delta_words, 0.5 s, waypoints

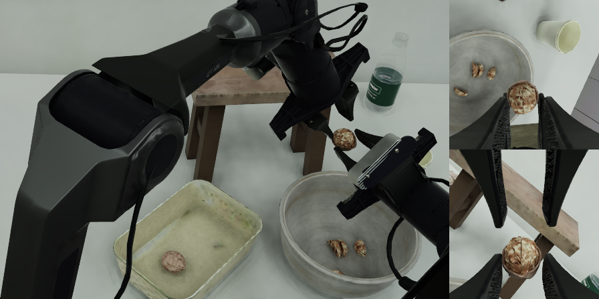R 242 515 589, -44 18 88, 69 -57 46, 31. L 211 480 599, 53 81 24, 67 -57 47, 28. Camera 718, 9 68 73, 99 -13 0

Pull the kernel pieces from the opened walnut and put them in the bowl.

R right 0 tipaway 0 close 12 L right 11 down 24 away 7 cw 1 tipleft 1 close 1
